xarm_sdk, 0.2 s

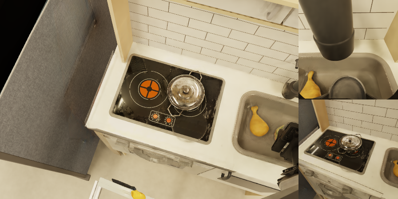R 394 -320 49, 86 0 -51, -1 -100 -2, 60. Camera 149 -3 819, 29 10 -95, 30 -96 -1
arm.set_servo_cartesian([394.5, -319.6, 49.2, -178.0, -59.5, -2.3])
arm.set_gripper_position(689)

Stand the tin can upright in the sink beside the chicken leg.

arm.set_servo_cartesian([394.6, -319.5, 49.2, -178.0, -59.5, -2.3])
arm.set_gripper_position(538)
